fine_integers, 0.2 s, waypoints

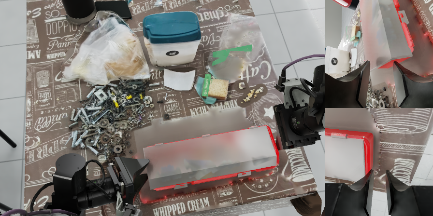R 313 -267 56, 24 23 -94, 24 -96 -17, 20. L 243 61 58, 31 -91 -27, -58 5 -82, 38. Camera -1 -1 868, 45 3 -89, 1 -100 -2
31345,-26748,5553,-28932,-3229,-3959,1972,24264,6148,5787,10246,-21693,18035,3830

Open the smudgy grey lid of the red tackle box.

31323,-26372,5549,-28736,-3232,-3949,1989,24736,6139,6113,10215,-21797,18210,3766
